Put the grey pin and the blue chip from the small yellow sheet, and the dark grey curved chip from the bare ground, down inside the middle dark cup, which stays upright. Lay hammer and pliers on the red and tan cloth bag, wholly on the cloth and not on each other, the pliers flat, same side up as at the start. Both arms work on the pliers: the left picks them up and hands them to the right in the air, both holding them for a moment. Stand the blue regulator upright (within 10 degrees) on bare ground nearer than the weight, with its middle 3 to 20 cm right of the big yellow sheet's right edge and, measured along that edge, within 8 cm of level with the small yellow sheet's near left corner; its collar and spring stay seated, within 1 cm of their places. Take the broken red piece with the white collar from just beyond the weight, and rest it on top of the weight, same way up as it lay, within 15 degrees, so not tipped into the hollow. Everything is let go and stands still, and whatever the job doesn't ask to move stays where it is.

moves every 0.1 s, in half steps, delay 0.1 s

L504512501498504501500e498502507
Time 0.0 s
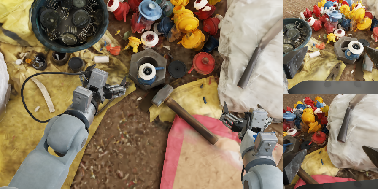C575 R572744310504558582600503493102e575690158 L475744338530557576593500463101e410692200

L515546502495514504500e493506525
L523590500492526509500e485510548
L520630496487536512500e479512566
L503656489482540516500e479512579
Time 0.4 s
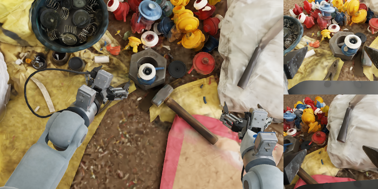C575 R572744310504558582600503493102e575690158 L481759337541562567584501447101e408693207

L477664484479540521500e476508586
L454658476475538522500e478504583
L437634474474532520500e480500576
L434600479480522516500e484496561
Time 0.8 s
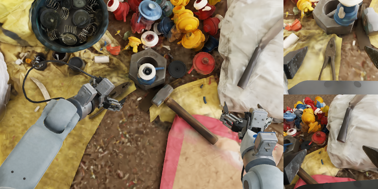C575 R572744310504558582600503493102e575690158 L474789331547577543566501425101e404694221

L453562486488512510500e489496536
L477528494495506504500e496498516
L493508498
hold
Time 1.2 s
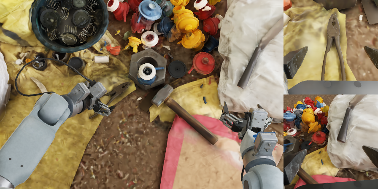C575 R572744310504558582600503493102e575690158 L468796329546581536562499421101e402693227

hold
hold
L501504504500500500460
L504510507500500500460
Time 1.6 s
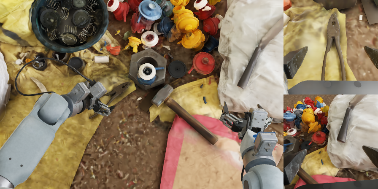C575 R572744310504558582600503493102e575690158 L468797330546581536562500421083e402694228

L505510505500500500460
L507512502500500500476
L505514503500500500488
L505512503
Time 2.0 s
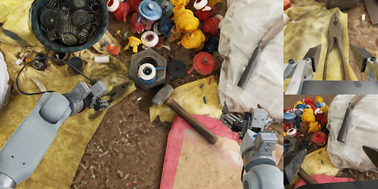C575 R572744310504558582600503493102e575690158 L469799331546581536562500421051e404695229

L505512503
L507512504
L507512502
L505512503
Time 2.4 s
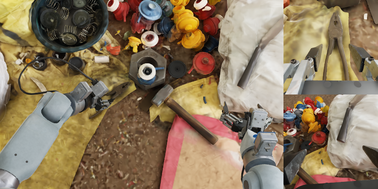C575 R572744310504558582600503493102e575690158 L470801332546581536562500421050e405695230

L504514501
L504512501
L504514501
L505514503
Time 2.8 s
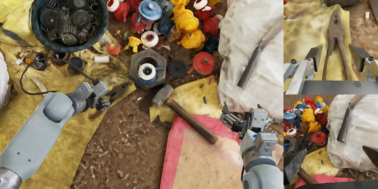C575 R572744310504558582600503493102e575690158 L470803332546581536562500421050e406696232

L504512501
L504508499
L504506499
L504506501
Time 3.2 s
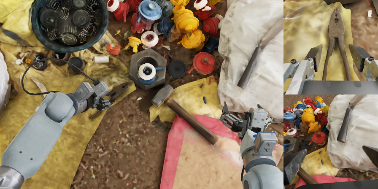C575 R572744310504558582600503493102e575690158 L470805332546581536562500421050e407697232

L504506501
L502506501
L504506499
L504506499
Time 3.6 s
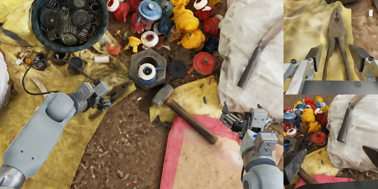C575 R572744310504558582600503493102e575690158 L470806333546581536562500421050e408697233

L504506499
L504506501
L504506501
L504506501
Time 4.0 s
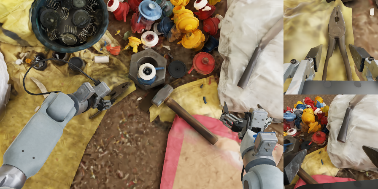C575 R572744310504558582600503493102e575690158 L471807333546581536562500421050e408697233

L504506499
L504506499
L504508499
L503510497
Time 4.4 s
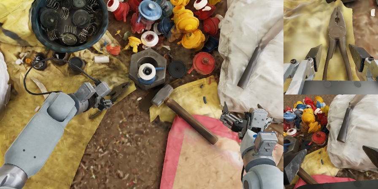C575 R572744310504558582600503493102e575690158 L471807334547581536562500421050e409698234

L500500500
L500500500500500500500
hold
hold
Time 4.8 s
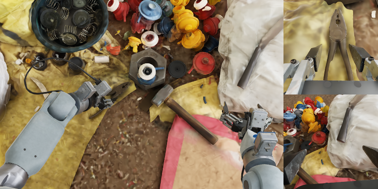C575 R572744310504558582600503493102e575690158 L472807334547581536561500421050e409698234

hold
hold
L499502498500500500460
L499502498500500500460
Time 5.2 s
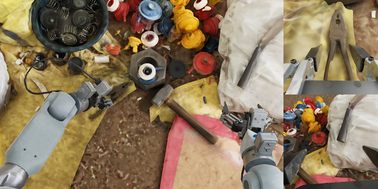C575 R572744310504558582600503493102e575690158 L472807334547580537561500421040e409698234

L499502498500500500460
L498502501500500500468
L498502501500500500468
L498502501500500500468
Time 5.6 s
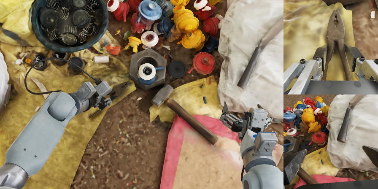C575 R572744310504558582600503493102e575690158 L472807334547580536561500421033e409698234

L498490499
L498478499
L499450502
L507428509
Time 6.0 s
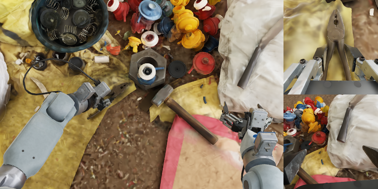C575 R572744310504558582600503493102e575690158 L470804332546582535562499421033e407697233

L510444512
L510472507
L507492502
L505492503
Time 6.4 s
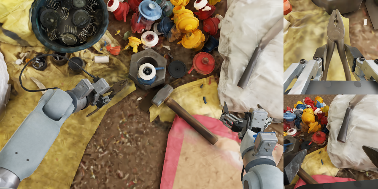C575 R572744310504558582600503493102e575690158 L471798333546581536561500421033e405695231

L505492505
L506492507
L504494505
L502494506
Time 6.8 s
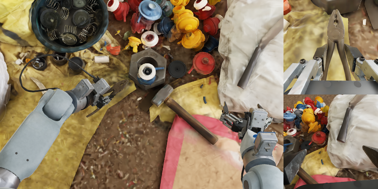C575 R572744310504558582600503493102e575690158 L471798333547581536561500421033e405695231

L501496504
hold
hold
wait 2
R493504496499494498460 L508498491500504500490
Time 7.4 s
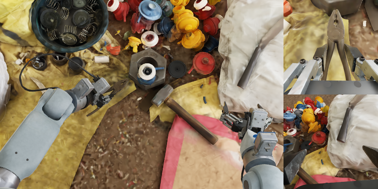C575 R572744310504558582600503493102e576689158 L471797334547580536561500421033e404695231

R485510490498486499460 L515494481500508500490
R474520480495474497462 L529492465499516502490
R468526474495468495481 L538492452499522502490
R462530469494464493493 L545490446500524500490
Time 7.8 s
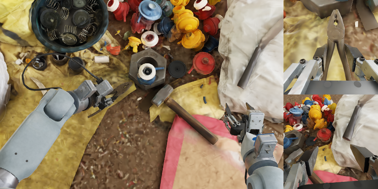C575 R566747306489559580599501512056e586685159 L477795327550581531551500414033e402694231

R460532468495462495500e576464512 L544490444500524500490
R462532469495462495500e574466519 L544490442498526501490
R463532471494462493500 L546488443498526501490
R461530472494462493500 L545488446500526500490
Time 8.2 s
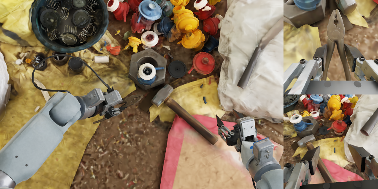C575 R558752300473563573593499536056e597679161 L485793317554581522538500407033e400692232

R463530471494462493500 L547486445500526500490
R463530473495464495500 L547488445500526500490
R463530473495464495500 L547486447500524500490
R463528473496462493500 L545486448500524500490
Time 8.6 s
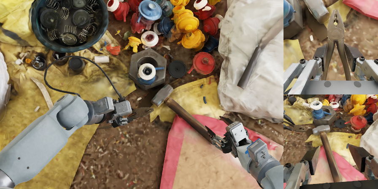C575 R550758294457566561581498559056e606677167 L494790307557581512520500402033e399691233

R463528473496462493500 L545486446500526500490
R463528473495462495500 L545488446500526500490
R464528475495462495500 L547486445500526500490
R466528476496464495500 L547486445498526501490
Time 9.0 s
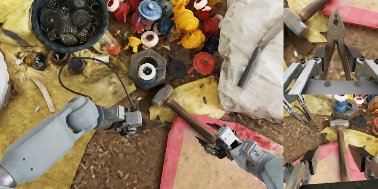C575 R541764287443570543558498581056e611677177 L503787294558581500500500400033e399691237

R464528475496464495500 L547486447498524501490
R463530473494462493500 L544488450500524500490
R462528475495462495500 L547486447499524498490
R462528482496462495500 L538490458499518498490
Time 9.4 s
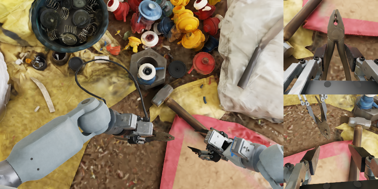C575 R534770281437574523534499594056e611680187 L511785285557581490484499401033e400692240

R462530484496464495500 L529492469500512500490
R457534494497478497500 L514496484500506500490
R456538500498492499500 L508498491
R468530497 L503500497
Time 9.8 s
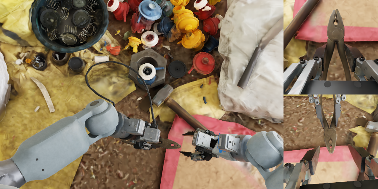C575 R525776280436575513521500598056e608685194 L514784282557581488480500402033e401693241

R477524500
R481524505
R476522505
R483518505
